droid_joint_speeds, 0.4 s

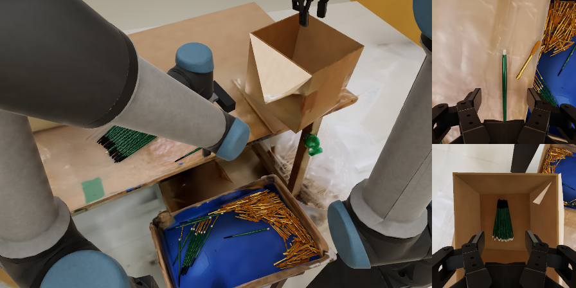R joints -185 -81 89 -87 -96 151, 513 -241 530, -19 -9 -98, -43 90 0, 54. L joints -229 -77 131 -144 -90 20, 379 77 273, 0 0 -100, -93 -36 0, 60. Camera -146 147 969, 59 -13 -80, -22 -98 0

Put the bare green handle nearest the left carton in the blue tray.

[0.00, 0.00, 0.00, 0.00, 0.00, 0.00, 0.36, 0.00, 0.01, 0.00, -0.01, 0.00, 0.00, 0.29]
